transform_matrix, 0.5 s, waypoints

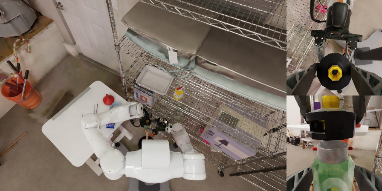R 372 22 -69, 19 98 -11, 98 -19 0, 62. L 370 24 15, -3 -37 -93, -100 9 -1, 60. Camera -100 42 1297, 49 1 -87, 1 -100 -1
right matrix: 0.018 0.982 0.187 0.372 0.112 -0.188 0.976 0.022 0.993 0.004 -0.114 -0.069; gripper: 0.062
left matrix: -0.085 -0.996 -0.027 0.370 -0.925 0.089 -0.370 0.024 0.371 -0.006 -0.929 0.015; gripper: 0.060

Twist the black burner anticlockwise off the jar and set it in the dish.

right matrix: 0.018 0.982 0.188 0.372 0.114 -0.189 0.975 0.022 0.993 0.003 -0.115 -0.069; gripper: 0.020
left matrix: -0.173 -0.981 -0.092 0.454 -0.898 0.195 -0.395 0.194 0.405 0.014 -0.914 0.058; gripper: 0.019
